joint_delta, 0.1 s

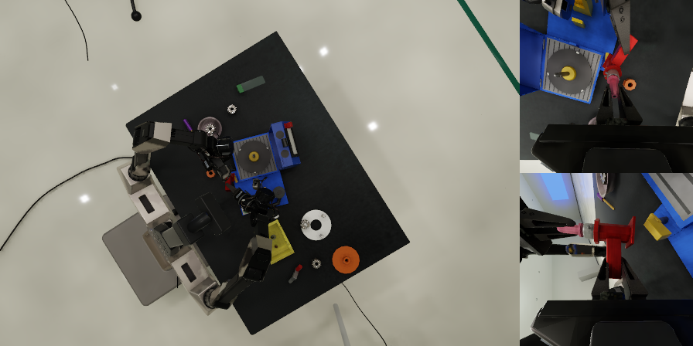R joints 41 110 -82 11 43 30, 273 59 111, -29 89 -36, 4 -36 -93, 22. L joints -36 87 -88 53 -10 59, 298 133 165, -1 -44 -90, -100 1 0, 14. Camera 382 -31 1459, 3 5 -100, 85 -52 0

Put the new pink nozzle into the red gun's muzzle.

R500500500500500500478 L495503510489505496486
